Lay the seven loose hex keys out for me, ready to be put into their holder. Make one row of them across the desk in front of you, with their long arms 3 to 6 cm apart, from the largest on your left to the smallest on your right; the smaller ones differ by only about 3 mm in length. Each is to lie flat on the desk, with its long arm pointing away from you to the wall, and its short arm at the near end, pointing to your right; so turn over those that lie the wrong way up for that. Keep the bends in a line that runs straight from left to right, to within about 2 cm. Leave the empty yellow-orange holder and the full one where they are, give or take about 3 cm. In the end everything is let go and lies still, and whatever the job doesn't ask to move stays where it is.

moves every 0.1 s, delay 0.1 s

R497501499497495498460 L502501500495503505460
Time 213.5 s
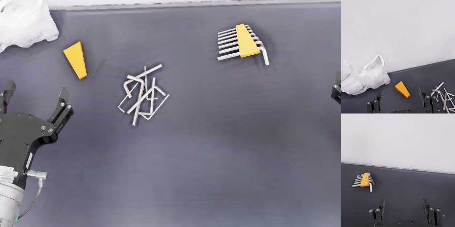C576 R560645296489557582599500513070e587637173 L449652297517527595598501483070e429642156

R493502499494489496460 L503502499489507509460
R490501500494487494471 L506498500489509511471
R488501500494487494489 L507498501489509511490
R482503498494486495500e530480524 L511501500489510511500
R480504498495486495500e531478525 L511500501490511510500
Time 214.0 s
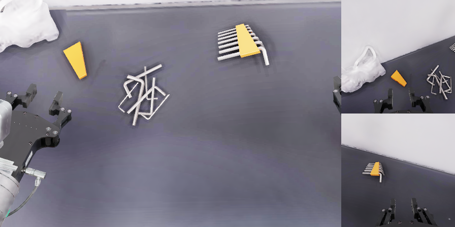C576 R552648294474568569593497537030e597631182 L452655295523552582593514465031e418641167

R481506499496486494500 L512502500490512510500
R479506499496485495500 L511503500490512510500
R479506498496485497500 L511505500490513509500
R480506499497486497500 L510505501490513508500
R481508499498486497500e520471525 L509506501490514507500
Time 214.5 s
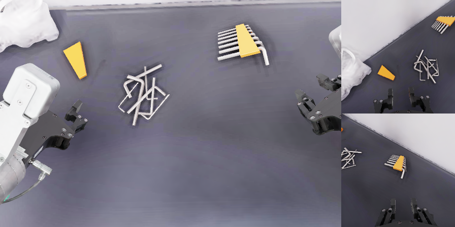C576 R539652292461574555579497561030e608621193 L459659293532570564579518442031e405634184

R480508499498485498500e519470526 L510506501490514507500
R487508500498485497500 L508507500490514507500
R487506501498486498500 L509506500491514506500
R493503502499491499500 L504504502495509504500
R494502502500492500500 L505504502495509503500
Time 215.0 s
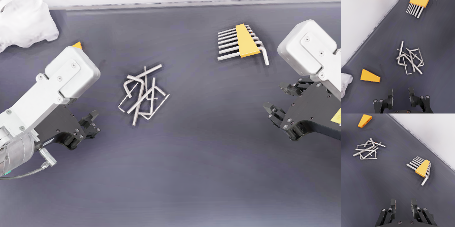C576 R531656291451576542564498577030e613612202 L463662292536581547564515425031e397625198

R493504500500490500500 L507507499494511502500
R494504500499491500500e504485512 L504504502495509502500
R496502501500492501500e503486511 L503504502495508502500e493481519
R497502502500491501500 L503503502495509502500e494481520
R497504501500491500500 L501503501495510502500
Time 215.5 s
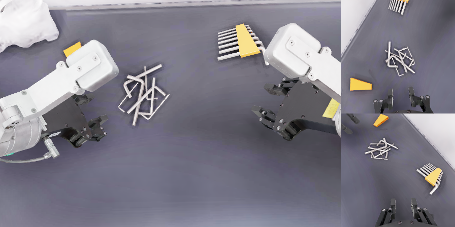C576 R527658291443576532549500587030e614606207 L467665291541586529548506412031e395617208

R498502502500494500500 L501502502497507501500
R496501500500491502500 L500502502496509501500
R495502499500487503500 L502502500493514501500
R498502501500492501500 L499500503496509501500
R500500503 L499499505
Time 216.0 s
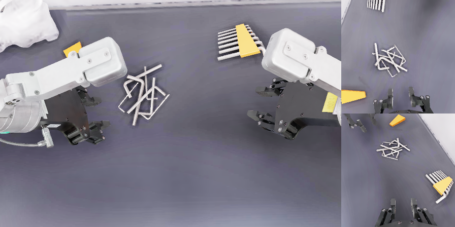C576 R526659290437574523536501593030e613604210 L467666291544588515533500406031e395612214

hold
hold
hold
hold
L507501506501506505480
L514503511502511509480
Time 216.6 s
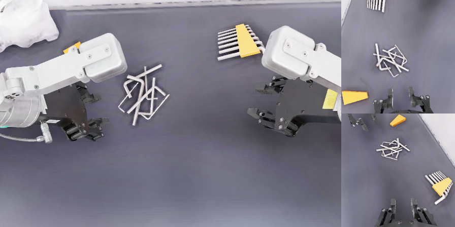C576 R526659291437574523535501593030e613604211 L468667292542590515531501405025e397610219

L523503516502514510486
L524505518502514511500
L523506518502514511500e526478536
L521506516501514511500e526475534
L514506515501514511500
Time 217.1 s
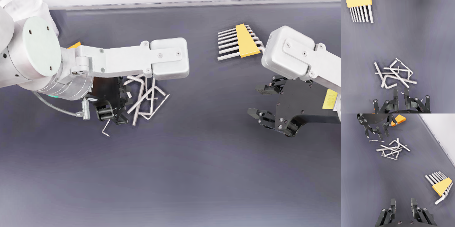C576 R526659291437574523535501594030e613604211 L478670299527596509505508400012e409604233

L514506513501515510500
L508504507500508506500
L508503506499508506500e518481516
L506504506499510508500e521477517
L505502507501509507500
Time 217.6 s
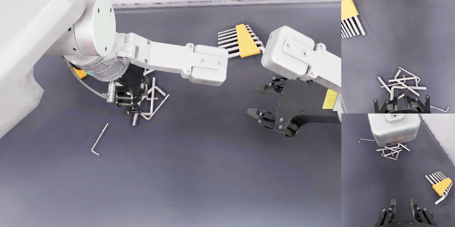C576 R526659291437574523535501594030e613604211 L484673303515599505484507402012e420596242

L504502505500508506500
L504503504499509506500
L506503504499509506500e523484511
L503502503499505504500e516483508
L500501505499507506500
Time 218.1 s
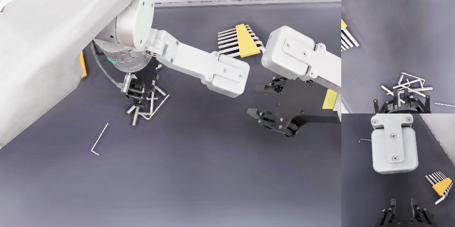C576 R526659291437574523535501594029e613604211 L486675305506600502469504405012e431590247

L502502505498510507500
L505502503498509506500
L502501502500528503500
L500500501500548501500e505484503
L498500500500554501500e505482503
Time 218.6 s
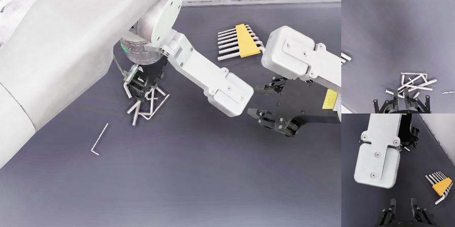C576 R526659291437574523535501594029e613604211 L488676305501600499431500427012e438587249

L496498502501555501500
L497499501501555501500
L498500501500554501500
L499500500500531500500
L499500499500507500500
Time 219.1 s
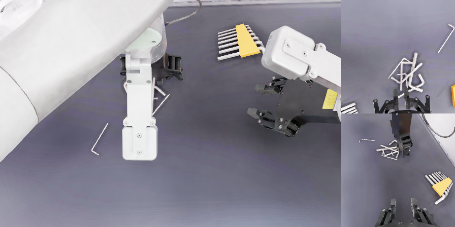C576 R526659291437574523535501594029e613604211 L487675306500600500400500508012e439582250

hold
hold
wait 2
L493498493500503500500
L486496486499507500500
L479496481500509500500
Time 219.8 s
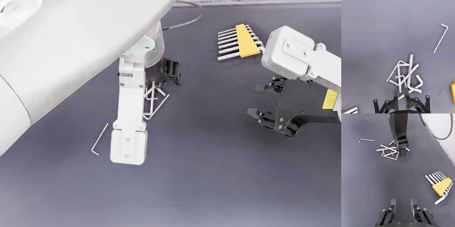C576 R526659291437574523535501594029e613604211 L484675303500600500401500512012e435580249

L477496478500509500500
L478498479500509500500
L481499481500509500500
L484501483499509500500
L486501485499509500500
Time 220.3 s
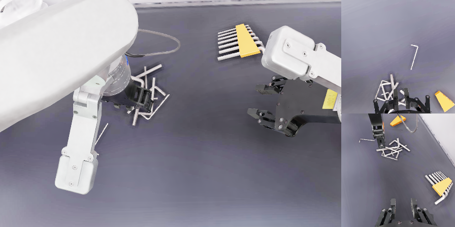C576 R526659291437574523535501594029e613604211 L474674294500600500404500528012e422577246

L492501491500506500500
L494501492500505500500
L493501492500507500500
L494500493500506500500
L496500494500505499500e496493498
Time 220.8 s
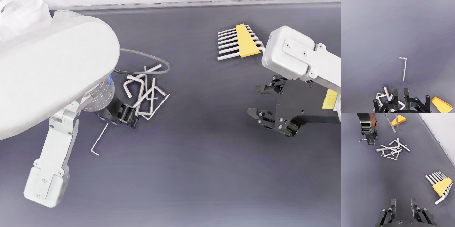C576 R526659291437574523535501594029e613604211 L470675290499600501408499538012e416576244

L497501494500505499500e497492499
L492501495500506501500
L496501497500504501500
L497501497499504500500
L496501495500506500500
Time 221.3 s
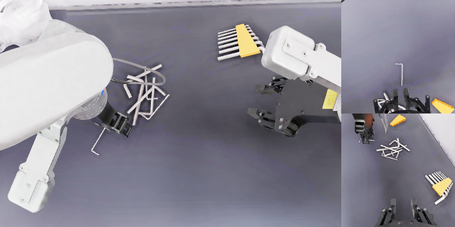C576 R526659291437574523535501594029e613604211 L467675288500600501412499547012e414574243

L496501495500505500500e498493499
L500501496e501492501
hold
hold
hold
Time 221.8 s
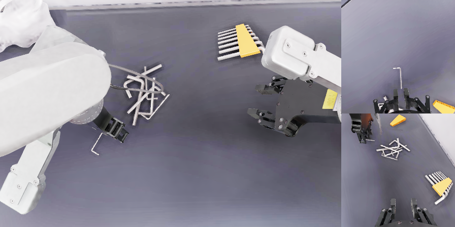C576 R526659291437574523535501594029e613604211 L467676287500600501413500550012e414574243

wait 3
L499506501
L499511502
L499513501
L500511501
L500507501e506496503
L500506500e507493503
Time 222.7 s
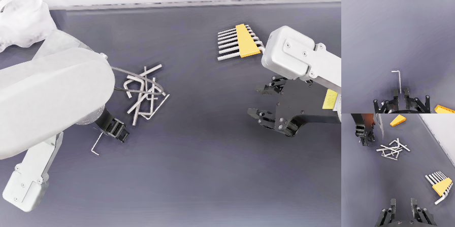C576 R526659291437574523535501594029e613604211 L467680287501600500413500550012e415575243

L498505501
L498505501
L499505500
L500505499
L500505499e506495502
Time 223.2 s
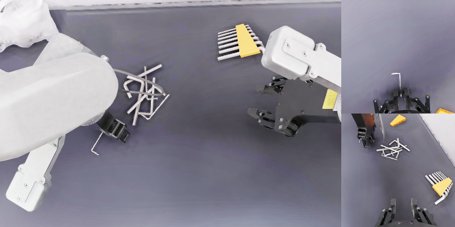C576 R526659291437574523535501594029e613604211 L467682288500600501414500550012e417574244

L500503500e505494502
L499502500
L499502499
L499502499
L499502499
L499502499
L499502499
L499502499
L499502499
L499502499
L499502499
L499502499
L499502499
L499503499
L499505499
L499505499500500500495
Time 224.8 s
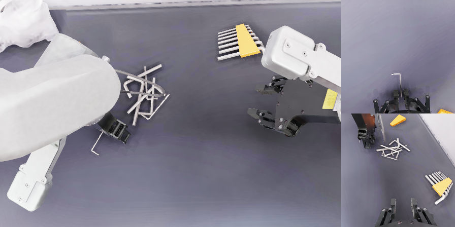C576 R526659291437574523535501594029e613604211 L467682288500600501414500550010e418573245

L499505499
L500504498499499500494
L500503497e504497502
L500498497e503493501
L500493497
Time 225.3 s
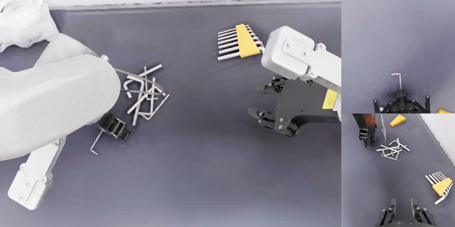C576 R526659291437574523535501594029e613604211 L467683288500600500413500550001e418572245

L500481499
L499471500
L499479501
L500492501
hold
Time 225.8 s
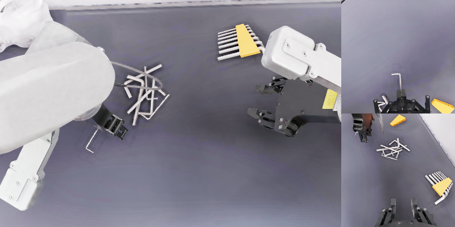C576 R526659291437574523535501594029e613604211 L467675288500600500413500550001e418567244

hold
R504499500 L509499498501497498500
R508498500 L517499496502493496500
R516497501 L528498494502493495500
R520496501 L534497493502493496500
R518497502 L529497495501495497500
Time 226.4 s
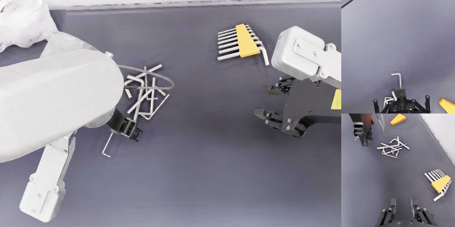C576 R531658290437574523535501594029e615602209 L477675285506600503408504540001e420566245

R517499502 L529498494501497497500
R517499501 L533498494501496497500
R519499501 L539499491501495496500
R513500500 L525499495501497498500e507507503
R511501500 L524500494500498498500e508509503
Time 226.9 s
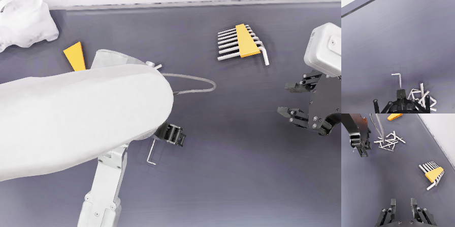C576 R537657291437574523535501594029e618600207 L490674283509599506406507534000e425567247

R511501500 L532500493500496496500
R514502501 L539500491501495496500
R510501500 L524500494501497498500
R509502500 L525501493500497498500
R510502500 L531501494500495497500
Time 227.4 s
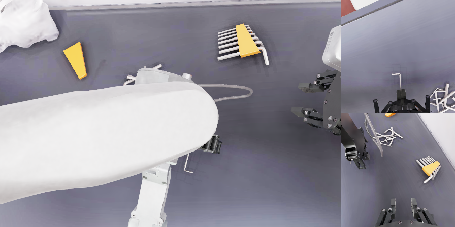C576 R541657290437574523535501594029e619599205 L505674279514599508404511526000e432570249

R512502500 L539501491500496496500
R509502500 L524501494500497498500
R507502500 L524501494500497498500
R508502499 L531502495501495497500e514515502
R509502500 L539502491501495496500e518519502
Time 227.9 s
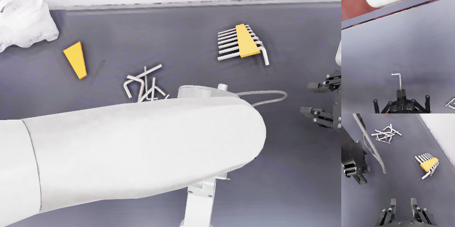C576 R545658290437574523535501594029e620598204 L518674277517598510403515520000e439573250

R507502500 L526502493500497497500
R507502500 L525502493500496496500
R508502500 L530502495500493495500
R507502500 L525502493499496496500
R504501500 L517504495500495496500
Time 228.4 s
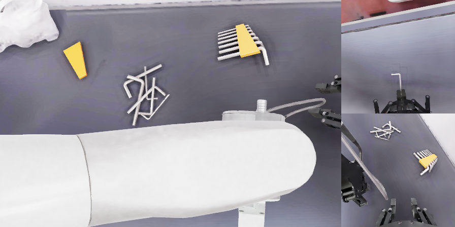C576 R547658290437574523535501594029e621597203 L533675273523596513403522511000e445581250

R502501499 L515506497500493495500e501520498
R502500500 L511511496500496497500e500521498
L505514497
L500511499
L500509499
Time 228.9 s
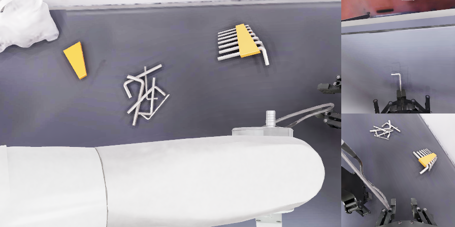C576 R548658290437574523535501594029e621597203 L536679272526596514403525506000e447586249

L500505500500500500514
L500503500500500500511
L500501500500500500509e498505499
hold
hold
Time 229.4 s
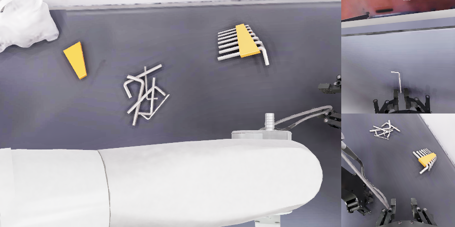C576 R548658290437574523535501594029e621597203 L536680272526596514403525506011e447587249

hold
hold
L498496500
L497491499
L499488499
L501489500
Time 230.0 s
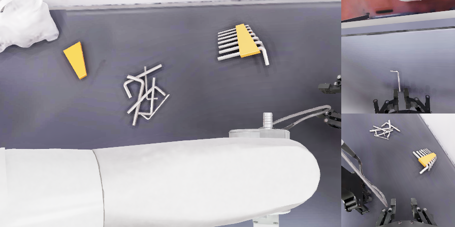C576 R548658290437574523535501594029e621597203 L535678272526596514403525506011e445587249

L501490501
L500491500e495503499
L500491500e495504499
L501492499
L501494499
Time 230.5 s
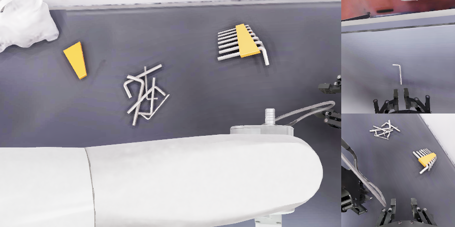C576 R548658290437574523535501594029e621597203 L535674272526596514403525506011e444586249

L501496500
hold
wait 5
L495500503499500501500
L490500506498500503500
L481499514498500503500
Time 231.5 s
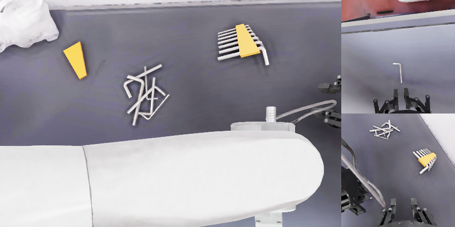C576 R548658290437574523535501594029e621597203 L533673273524596513403523506011e443585249

L475498518499500503500
L470498522499499503500
L468499522499500503500
L474501519
L474501519499499503500
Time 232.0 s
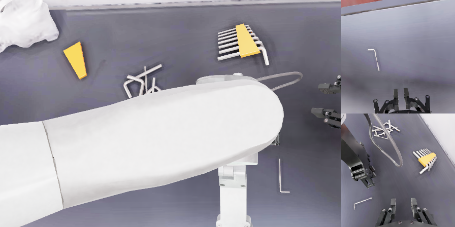C576 R548658290437574523535501594029e621597203 L520672283520598510402519507011e437583249

L471501519499500503500
L474501518499499502500
L473502518499499503500
L471503520499500503500
L476502517
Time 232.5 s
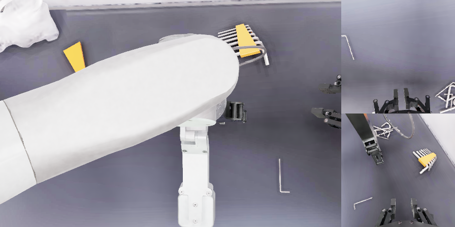C576 R548658290437574523535501594029e621597203 L508673291516598508401515507011e434582249

L477502516499499503500
L476503516498500504500
L474503518499500504500
L477503515499500503500
L480503513498500503500
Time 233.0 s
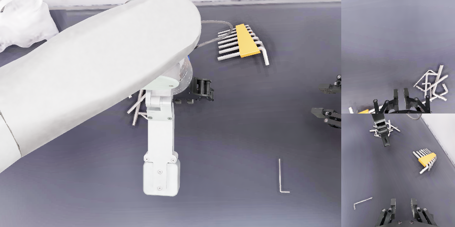C576 R548658290437574523535501594029e621597203 L496674299510599505401510507011e433581249

L482503512498500504500
L490503507
L492503505499500502500
L490503505499500503500
L492503505
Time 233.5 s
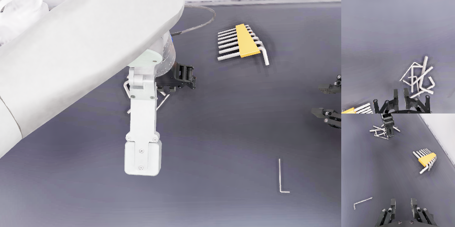C576 R548658290437574523535501594029e621597203 L491674303506600503400506507011e435581249

L494503503499500502500
L493503503498501502500
L493503503498500502500
L493503503498500503500
L493503503498500503500
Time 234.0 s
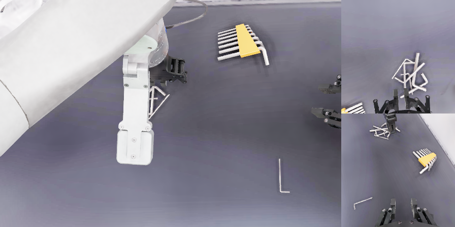C576 R548658290437574523535501594029e621597203 L488675305502600501400502508011e438582249

L495503503
L497503501
L499502499
L499502499
hold
Le503497501
Le503497501
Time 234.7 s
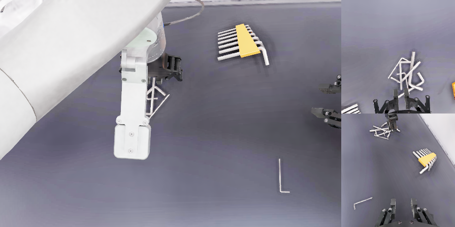C576 R548658290437574523535501594029e621597203 L487676306501600500400501507011e439582249

hold
hold
hold
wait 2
L501505501500501501500
L501510501
